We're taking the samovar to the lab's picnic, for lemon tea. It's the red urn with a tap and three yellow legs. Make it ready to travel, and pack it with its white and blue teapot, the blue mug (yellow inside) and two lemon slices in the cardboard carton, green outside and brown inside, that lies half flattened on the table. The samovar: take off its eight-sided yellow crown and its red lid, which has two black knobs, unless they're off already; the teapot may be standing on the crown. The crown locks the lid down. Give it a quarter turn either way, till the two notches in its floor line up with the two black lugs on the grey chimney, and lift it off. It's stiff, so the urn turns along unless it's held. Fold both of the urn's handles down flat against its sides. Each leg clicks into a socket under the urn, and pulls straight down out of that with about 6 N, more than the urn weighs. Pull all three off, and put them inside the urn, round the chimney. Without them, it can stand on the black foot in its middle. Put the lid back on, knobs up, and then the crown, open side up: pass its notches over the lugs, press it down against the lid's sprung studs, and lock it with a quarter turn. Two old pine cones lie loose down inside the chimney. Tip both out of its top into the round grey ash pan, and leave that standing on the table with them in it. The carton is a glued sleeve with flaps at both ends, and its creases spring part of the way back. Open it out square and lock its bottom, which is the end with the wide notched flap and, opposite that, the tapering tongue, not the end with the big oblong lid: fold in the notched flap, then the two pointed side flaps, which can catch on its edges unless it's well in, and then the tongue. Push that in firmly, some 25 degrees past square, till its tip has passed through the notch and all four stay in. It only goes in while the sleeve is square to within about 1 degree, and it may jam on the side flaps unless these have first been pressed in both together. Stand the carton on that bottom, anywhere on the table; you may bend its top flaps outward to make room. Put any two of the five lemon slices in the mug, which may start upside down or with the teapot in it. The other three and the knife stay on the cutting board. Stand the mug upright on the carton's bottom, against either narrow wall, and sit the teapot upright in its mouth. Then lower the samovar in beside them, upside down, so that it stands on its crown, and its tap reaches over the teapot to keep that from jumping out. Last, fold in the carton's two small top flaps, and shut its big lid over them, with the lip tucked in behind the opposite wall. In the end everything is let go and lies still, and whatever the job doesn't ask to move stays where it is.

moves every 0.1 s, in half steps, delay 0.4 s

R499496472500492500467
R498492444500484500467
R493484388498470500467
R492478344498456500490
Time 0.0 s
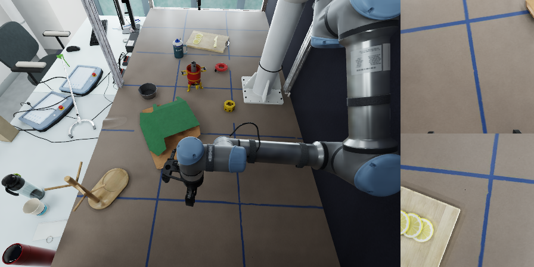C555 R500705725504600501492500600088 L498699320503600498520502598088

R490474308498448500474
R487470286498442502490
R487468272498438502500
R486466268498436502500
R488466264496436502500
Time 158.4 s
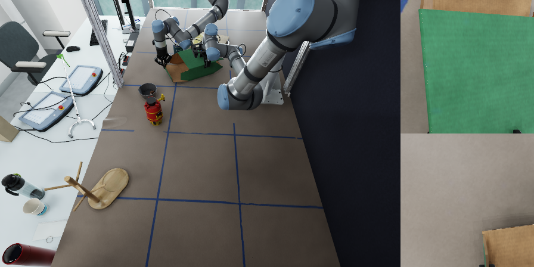C555 R437740570500600500593500537016 L508727564488594532465465587088

L502508496
L502508496
L504508496
L504508496
L504508496
R489498520 L504508496
R480496543 L504508496
R465488578500498502500 L504508496
R452484610498496502500 L504508496
R475438623496478512540 L504508496
R497392626491462520540 L504510496
R529348619489446530540 L504510496
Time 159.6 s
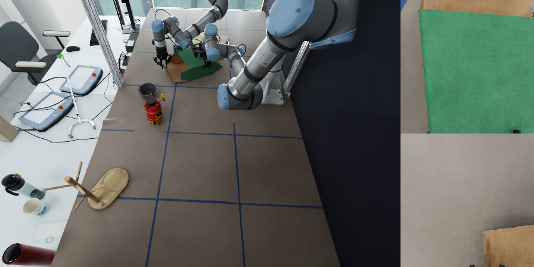C555 R436740572500600500593500537030 L508727564487594532465465587088

R555318610490434538540 L504510496
R592314600492424546540 L504510496
R622318591494418552536 L504510496
R661350577498414556520 L504510496
R691382562502414560518 L504510496
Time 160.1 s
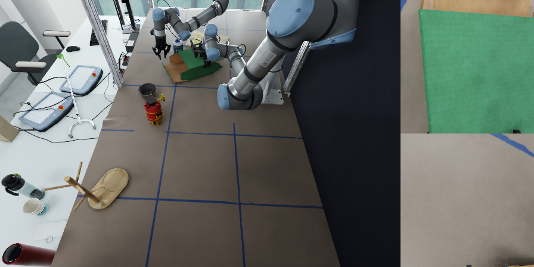C555 R433729588493600496587508549045 L508727564487594533465465587088

R714422547506418560515 L504510494
R731454530508420560507 L504510494
R739476522513426562500 L504510494
R743486518515428561500 L504510494
R745492514519432563500 L504510494
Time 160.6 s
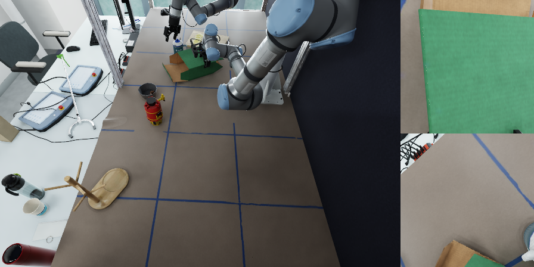C555 R452705601471595486554529579084 L508727565487594533465465587088

R745494514521434563500 L504510494
R736508494525432569500 L504510494
R727524477531430575500 L504510494
R690538458533436575500 L504510494
R658548445533444571500 L504510494
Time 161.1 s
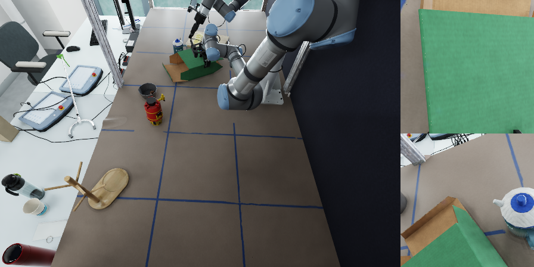C555 R487703605450583476509533594088 L508727565487594533465465587088

R616544451526458557500 L504510494
R584542458522468545500 L504510494
R553530474515480529500 L504510494
R531518483509488518500 L504510494
R518510491504494510500 L504510494
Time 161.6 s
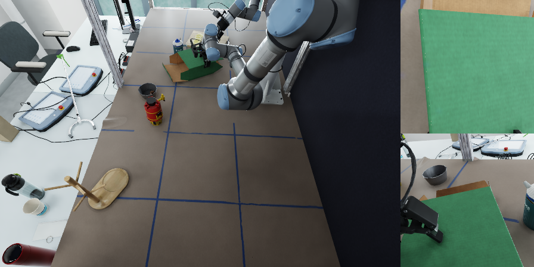C555 R518707600432565467467513594088 L508727565487594533465465587088

R510506496 L504510494
R504504498 L504510494
L504510494
L504510494
L504510494
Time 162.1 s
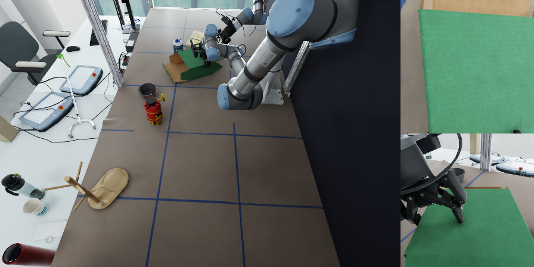C555 R527711596426556464456500590088 L508727565487594533465465587088

L504510494
L504510494
L504510494
L504508498492500496500
L502508500488500494500
L502508500488500494500
L500506500486500495500
L500506500486500493500
L500506502486500493500
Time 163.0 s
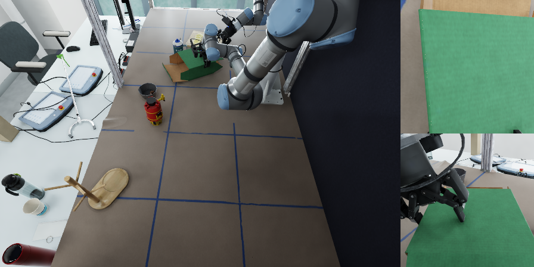C555 R527712596426556463456500590088 L508727565487594532465465587088

L502508500488500494500
L502508500488500494500
L502508498488500494500
L502508498488500493500
L502508498488500493500
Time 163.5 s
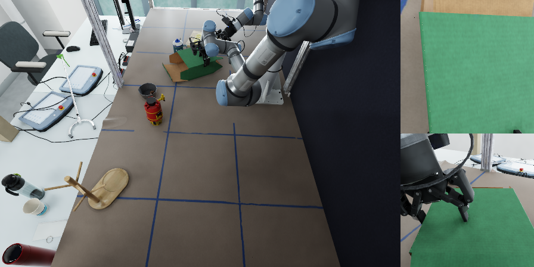C555 R527712596426556463456500590088 L507726566490596527465471589089

L504508496488500494500
L504508496488500494500
L504508496488500494500
L504508498488498494500
L504508498488498494500
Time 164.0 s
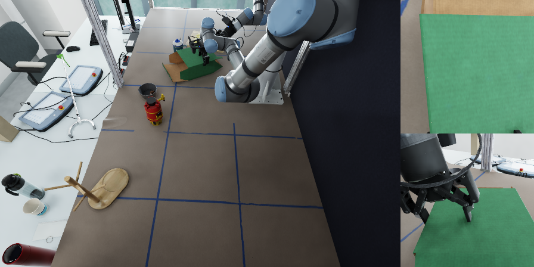C555 R527712596426556463456500590088 L507725567492597523464476590089

L504510496490498494500
L504510496490500494500
L504510496490500494500
L504510496490500494500
L504508496490500494500
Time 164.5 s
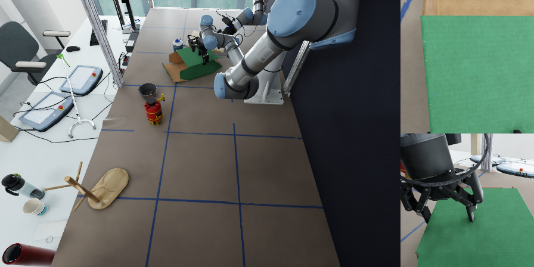C555 R527712596426556463456500590088 L506725568494598518464481591089

L504510496492500494500
L504510494492500496500
L506510494494500496500
L506512492
L506512492
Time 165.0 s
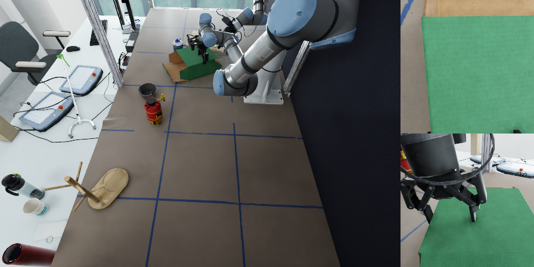C555 R527711596426556463456500590088 L506724569496599514463485592089

L506512492
L506512492
L506512490
L506512490
L506512490
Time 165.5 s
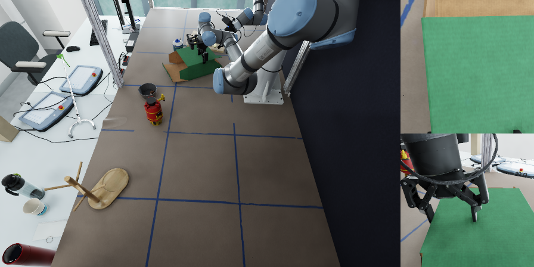C555 R527712596426556463456500590088 L506724569497599513463487592088

L506512490
L506512490
R490516498 L506512490
R478532495 L506512490
R462556490 L506510490
R449574486 L506510490
R455576486 L506510492
R466572489 L506510492
R472564489 L506510492
R476556489 L506510492
R473548487 L506510492
R469542485 L506510492
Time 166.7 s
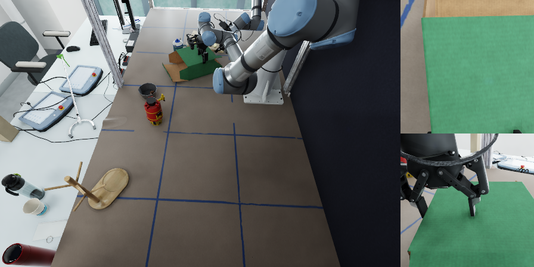C555 R522720595426556463456500590088 L506724569497599513463487592088

R467532483 L506510492
R465524483 L506510492
R471514485 L506510492
R480508489 L506510492
R488504493 L506510492
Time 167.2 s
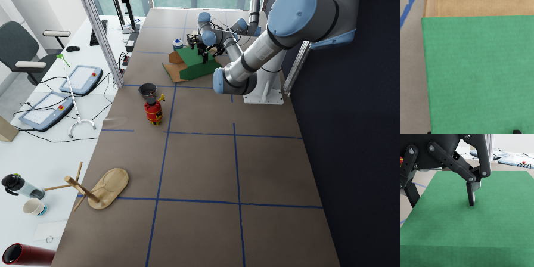C555 R518728593426556463456500590088 L506724569497599513463487592088

R492500496 L506510492
R496500498 L506510492
R496498498 L506510492
L506510492
L506510492
